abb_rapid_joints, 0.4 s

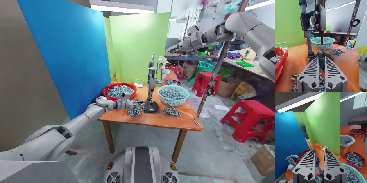R joints 0 -41 -46 -54 63 -56 27, 580 -214 476, 74 54 -39, 48 -84 -26, 39. L joints 51 24 34 -58 -25 2 -44, 444 -10 89, 51 -81 -30, -85 -53 0, 25. Base. Camera -241 23 594, 87 1 -50, 1 -100 0
T_ROB_R: MoveAbsJ [-0.3,-41.3,-46.4,-53.7,63.5,-55.7,27.4], vmax, fine, tool0;
T_ROB_R: g_MoveTo 39.1;
T_ROB_L: MoveAbsJ [51.1,23.9,34.5,-57.8,-24.6,1.7,-44.0], vmax, fine, tool0;
T_ROB_L: g_MoveTo 25.4;
Set_base [0.0,0.0,0.0];

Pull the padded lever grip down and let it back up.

T_ROB_R: MoveAbsJ [0.0,-41.8,-46.5,-53.7,63.4,-56.0,28.0], vmax, fine, tool0;
T_ROB_R: g_MoveTo 40.2;
T_ROB_L: g_MoveTo 26.5;
